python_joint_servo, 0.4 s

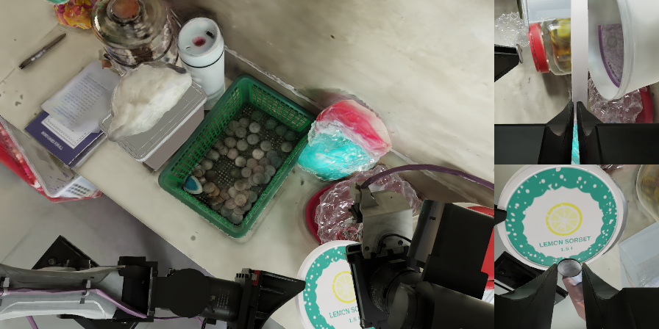R joints 16 86 87 -78 -7 -28, 257 -150 213, 17 18 -97, 71 -71 -1, 24. L joints -55 74 15 45 10 92, 211 -68 150, 40 -89 -23, -9 21 -97, 2. Camera 169 -12 795, 24 18 -95, 57 -82 -1
right.servo_j([0.285, 1.506, 1.523, -1.370, -0.131, -0.493])
right.gripper.move(0.024)
left.servo_j([-0.964, 1.292, 0.263, 0.785, 0.173, 1.614])
left.gripper.move(0.002)

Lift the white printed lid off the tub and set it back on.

right.gripper.move(0.022)
left.servo_j([-0.975, 1.277, 0.279, 0.776, 0.155, 1.604])
left.gripper.move(0.000)
